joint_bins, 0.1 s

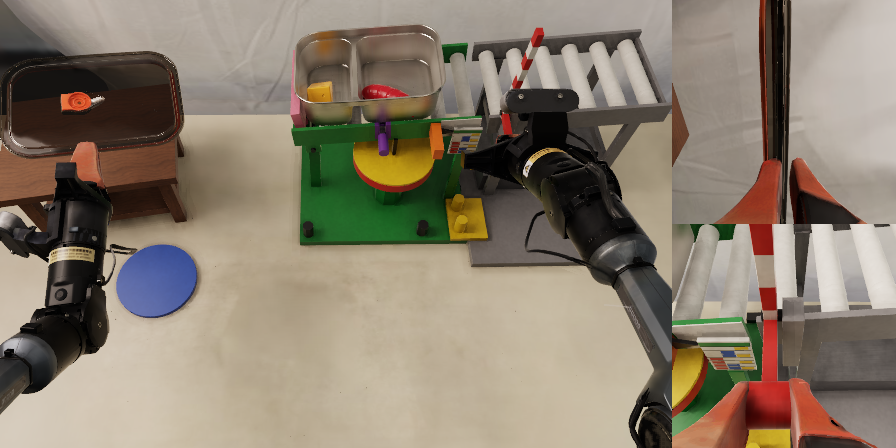R joints 8 96 -73 -10 21 15, 478 -255 245, 79 0 -61, 0 -100 0, 22. L joints -1 91 -36 -11 -55 -76, 438 297 284, 99 9 10, -9 -15 98, 5. Camera -2 -8 849, 51 -1 -86, -2 -100 0

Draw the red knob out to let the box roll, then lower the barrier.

128 128 129 127 126 129 0 113 130 119 112 132 141 0
